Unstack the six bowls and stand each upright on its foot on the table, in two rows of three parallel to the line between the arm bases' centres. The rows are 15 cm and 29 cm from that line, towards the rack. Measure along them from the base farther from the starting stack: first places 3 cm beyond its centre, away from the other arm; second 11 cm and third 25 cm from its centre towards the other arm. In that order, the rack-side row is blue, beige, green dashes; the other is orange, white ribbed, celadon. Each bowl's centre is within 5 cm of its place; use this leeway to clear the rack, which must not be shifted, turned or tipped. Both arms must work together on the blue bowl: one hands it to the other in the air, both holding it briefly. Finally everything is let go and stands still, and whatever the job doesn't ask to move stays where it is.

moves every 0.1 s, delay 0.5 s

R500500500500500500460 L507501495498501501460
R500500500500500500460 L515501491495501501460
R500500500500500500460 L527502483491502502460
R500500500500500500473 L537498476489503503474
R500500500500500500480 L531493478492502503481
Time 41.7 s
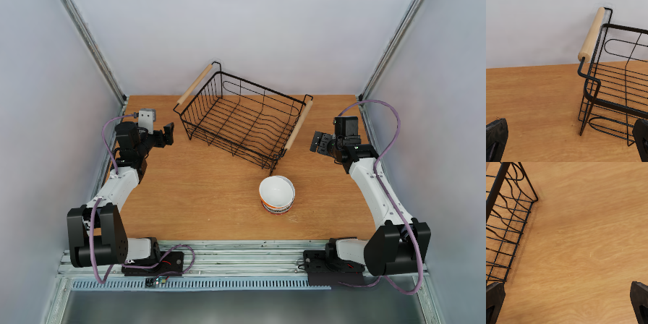C560 R575692377504576565597514478092 L429685397520533592598492481093

R500500500500500500493 L529490479491501503493
L528490480490500503500
L529490480490500503500
L532490477490500503500
L532491475489499503500
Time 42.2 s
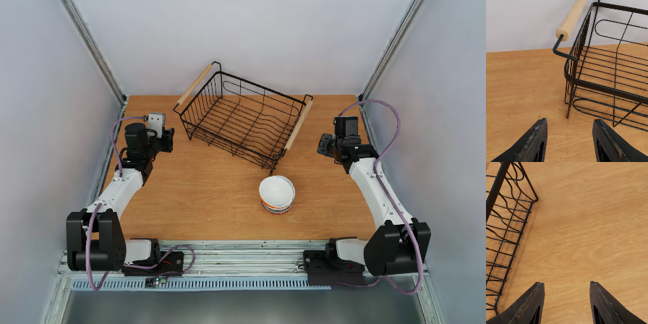C560 R575692377504576565597514478031 L438689392523543587597493478032

L531491475489499503500
L532491474488499503500
L531493474488498503500
L532495474487498504500
L533499474486499504500
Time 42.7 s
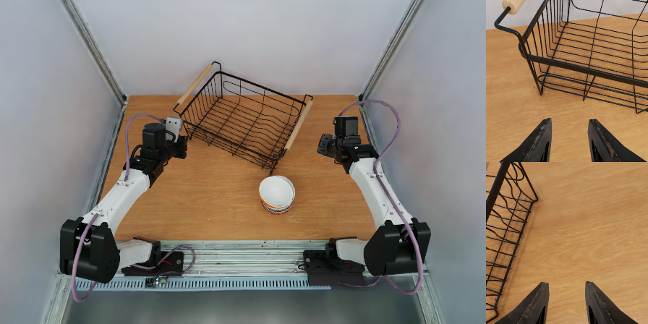C560 R575692377504576565597514478028 L453690383524558578596494474029

L532502474485498505500
L532501473484498505500
L521499480489497504500
L521499480489497504500
L521500478488497504500
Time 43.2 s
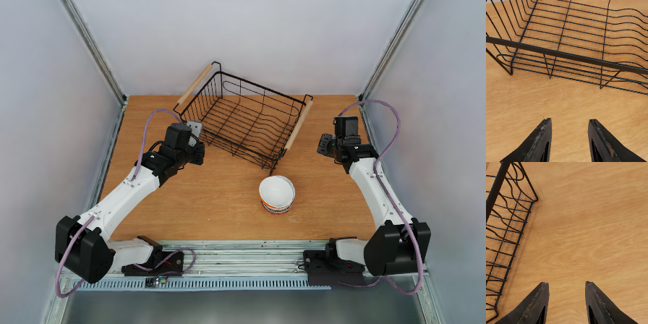C560 R575692377504576565597514478028 L467688373525568569595494471029

L531498476487499504500
L525497481490499503500
L523499479489499504500
L523499477488499505500
L531497474487500505500
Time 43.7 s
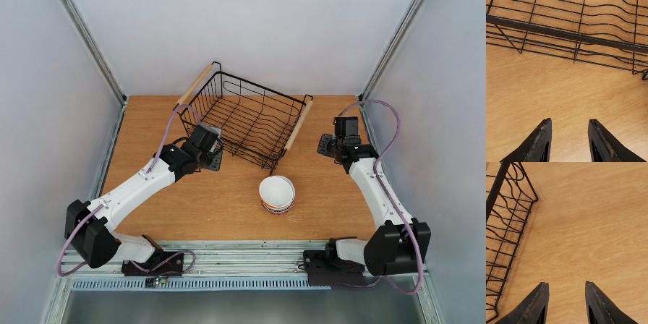C560 R575692377504576565597514478028 L479689365522580556595495470029

L535499470486501505500
L533501469485500505500
L528501470485500505500
L524500473486500504500
L518500475488500504500
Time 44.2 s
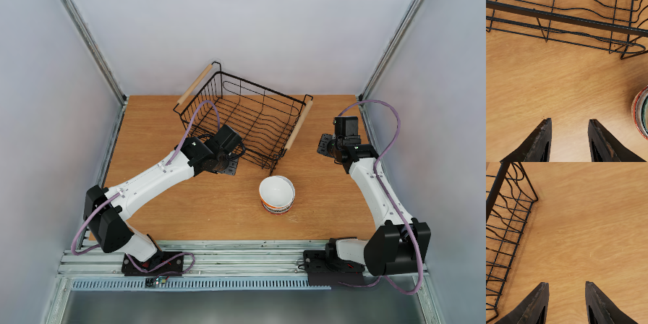C560 R575692377504576565597514478028 L492690358520588544595494468029

L514499477489500504500
L512498479490500503500
L509498483492500503500
L507498485493500502500
L505498486494500502500
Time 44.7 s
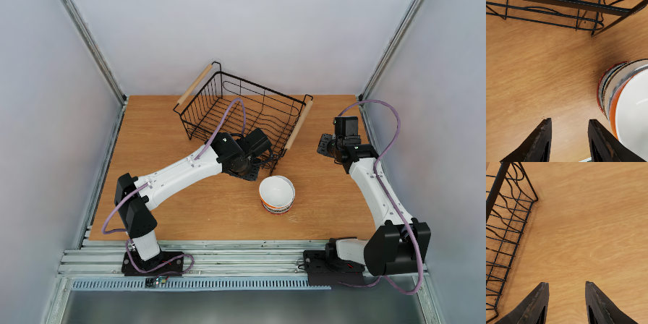C560 R575692377504576565597514478028 L506690350517594530594494466029

L506498486495501502500
L507498487495501502500
L507498487495501502500
L506498488495500502500
L503498490496500502500
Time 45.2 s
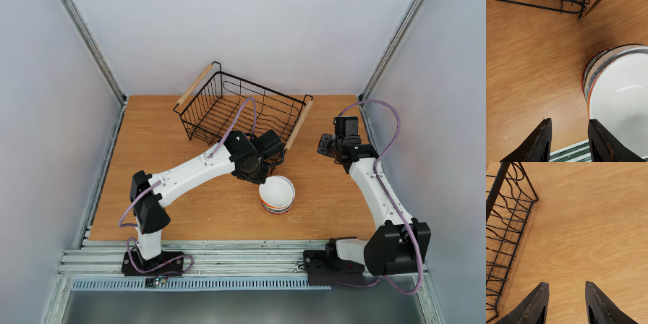C560 R575692377504576565597514478028 L511691345514596522594494466029

L501497491497500501500
L499497492
L499497493
L499497493
L499497493
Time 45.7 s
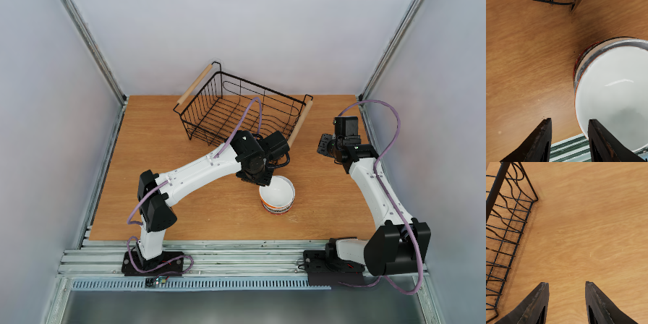C560 R575692377504576565597514478028 L514691343513597519594494466029

L500497494
L500497496
L500497498
L500499500
hold
hold
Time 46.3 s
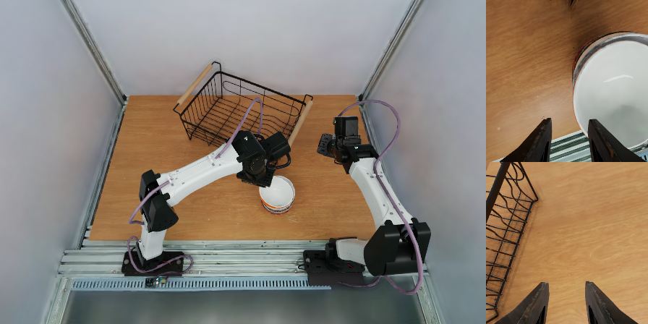C560 R575692377504576565597514478028 L514691342513598517594494466029

hold
hold
hold
L502508502
L504514504
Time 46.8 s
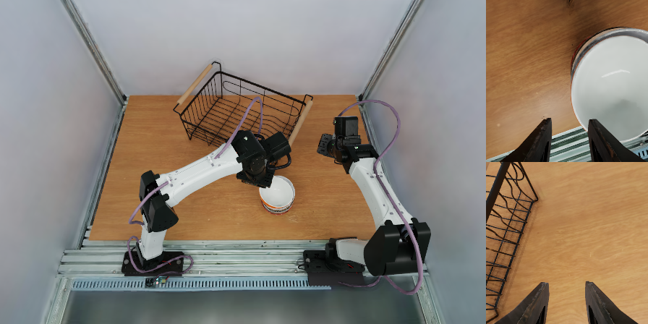C560 R575692377504576565597514478028 L514690341513598516594493466029

L506521506499500501500
L507527507
L506525506
L504523506
L503518506
L503516507
L503515507
L503514506
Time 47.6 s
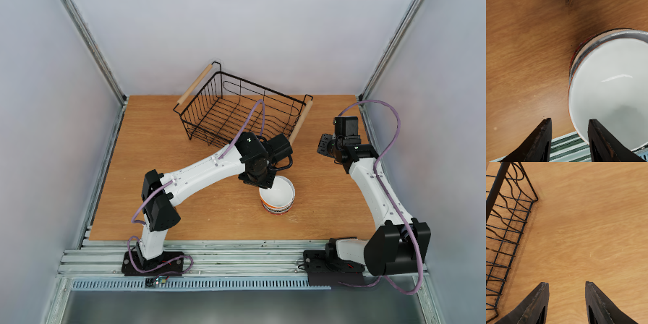C560 R575692377504576565597514478028 L516695342511598515594495466029

L502514506
L501514505
L500513505
L500512505
L500510505
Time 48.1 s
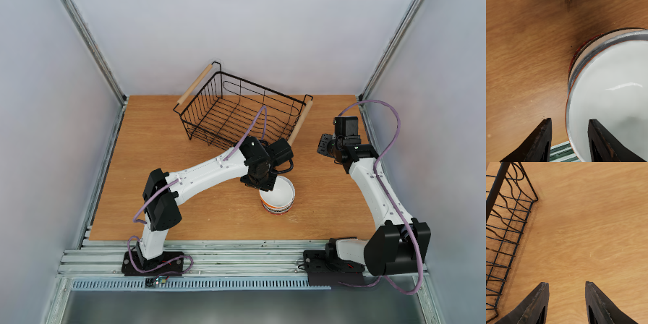C560 R575692377504576565597514478028 L517699342511598515594494466029

L500509504
L499509504
L498509503
L498508503
L498508503
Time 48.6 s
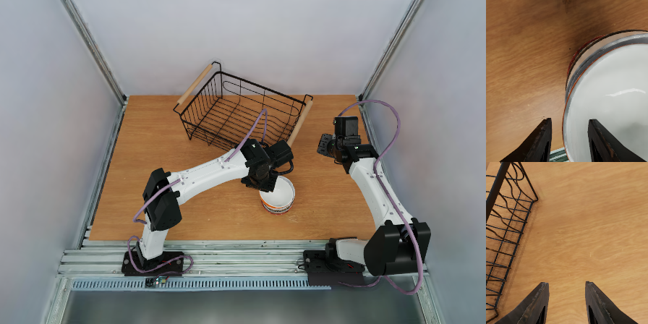C560 R575692377504576565597514478028 L517701342512598515594494466029

L499506503
L499504503
L499502503
L499501502
L499499502
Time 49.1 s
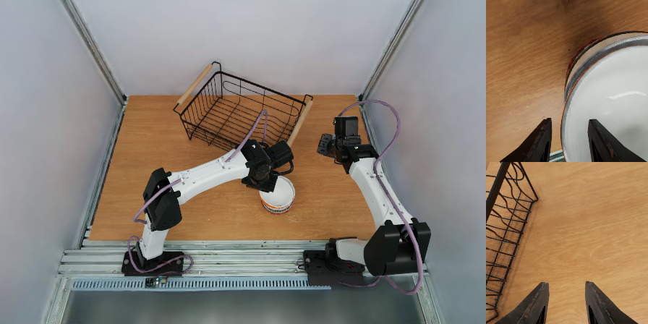C560 R575692377504576565597514478028 L518702342512598515594494466029

hold
hold
hold
L500499499500500500472
L500499499500500500472
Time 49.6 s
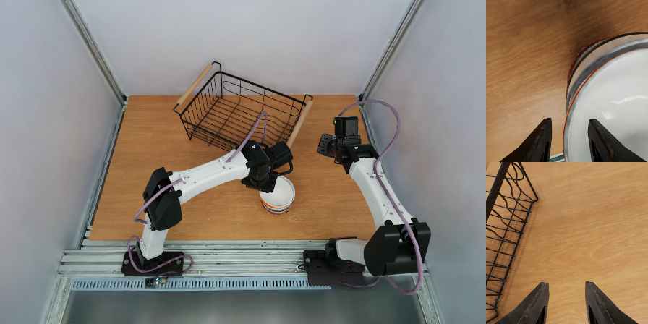C560 R575692377504576565597514478028 L517704343512598515594494466029

L500499500500500500486
hold
hold
hold
L500495500501500498498
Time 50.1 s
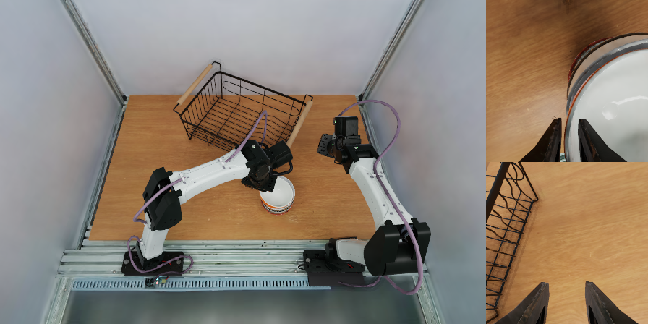C560 R575692377504576565597514478028 L517704343512598515594494466009

L500490500502500496498
L500484500504500493498
L500478500505500490498
L500471501507500488498
L501464502508500486498
L502460503509500485498
L503458503509500484498
L504465504508500486498
L505472504506500488498
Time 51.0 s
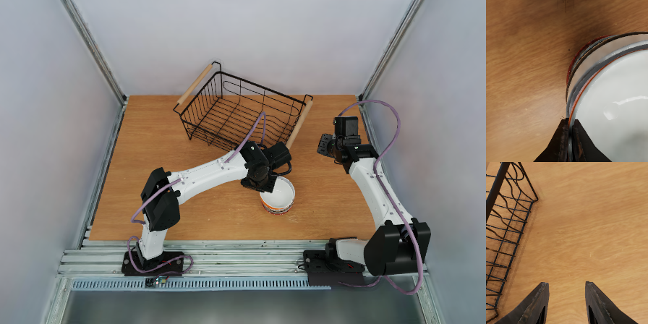C560 R575692377504576565597514478028 L517704343514598515594492465004

L505478504505499491498
L505481504504499492498
L505481503504500492498
L505481503504500492498
L504482502504500493498
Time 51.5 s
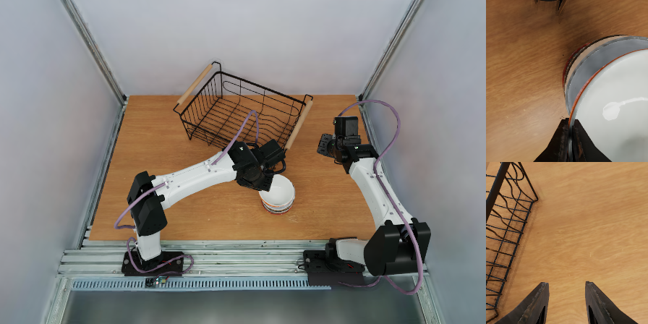C560 R575692377504576565597514478028 L516697342523595520592485465004

L503485502503500495498
L502491501502500497498
L501499501
L501502500
L501502500
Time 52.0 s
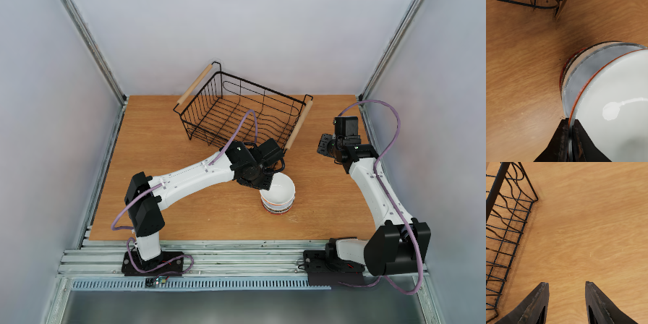C560 R575692377504576565597514478028 L517695343526594522592483464004

L500502500
L500503500
L500503500
L500502500
L500502500
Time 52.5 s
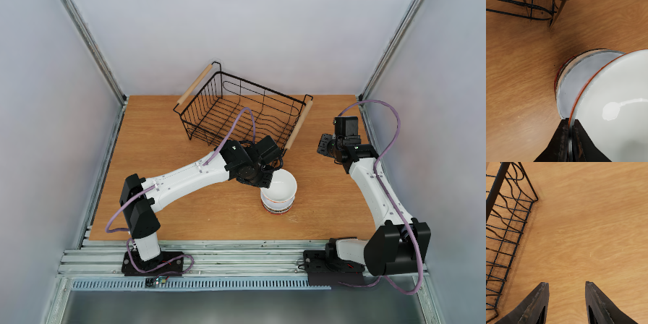C560 R575692377504576565597514478028 L517692343530592524591480464004

L500502500
L500502500
L500502500
L500502500
L500502500
L500502500
L500502500
L500502500
R496501494498500500500 L492501498
R491501488496499500500 L483501497
R486502478493499499500 L469499494
R480501471491499499500 L458491493
R482498472492500498500 L463482493502500496498
R483496470492501498500 L463480493503500495498
R484495469491502498500 L463486491502501496498
R481493466491502498500 L457494489
R487491474494502498500 L468496492
R488491473493503498500 L468495492
R488492471492503498500 L466497490
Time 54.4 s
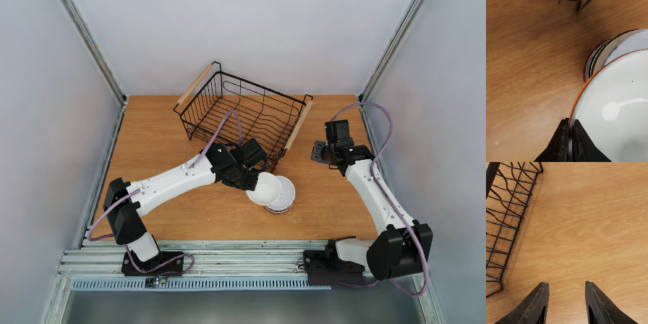C560 R569695370502583556597511480028 L505694342527593524592483466004

R482493466491502497500 L457502488
R487494473493502498500 L466499490
R489496472492503497500 L467500489
R490496473491504497500 L466504488499503499498
R484495469490502497500 L457509487498503500498
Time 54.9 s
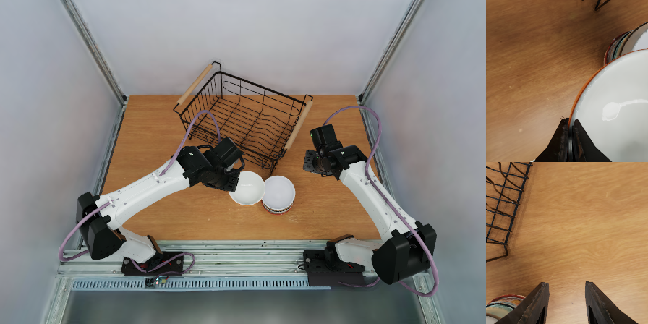C560 R561696359502589546598507481028 L491692340528592526592481466004

R488496476492502497500 L466505489
R492498477492503496500 L468504488499504500498
R492498477493503497500 L469508487498505500498
R489497476492502497500 L462513485497505500498
R489497477493502497500 L457514485497504501498
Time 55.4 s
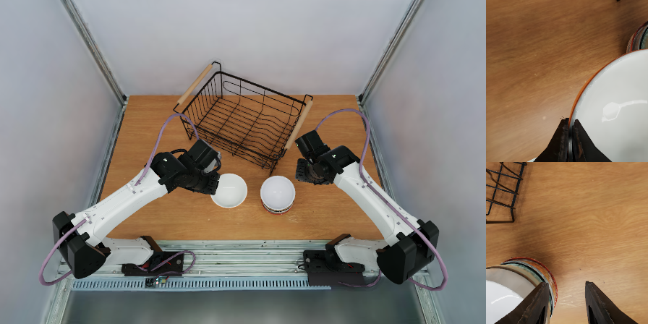C560 R554696348502594535598504482028 L476693339529592527592481467004

R490497479493502498500 L459513484497505500498
R493497483494502498500 L471512484497507500498
R497496489496502499500 L472514484496507499498
R499495494498502499500 L473515484496508499498
R500495496 L469517484496507498498
